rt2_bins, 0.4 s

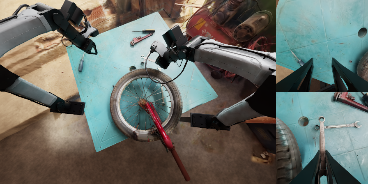R 309 -104 90, 22 44 -87, 88 -47 -2, 14. L 333 280 124, 12 -15 -98, -47 -88 8, 47. Camera -11 -45 632, 23 7 -97, 10 -99 -5

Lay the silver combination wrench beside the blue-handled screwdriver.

0 128 152 133 137 130 168 255 126 95 141 114 104 97 130
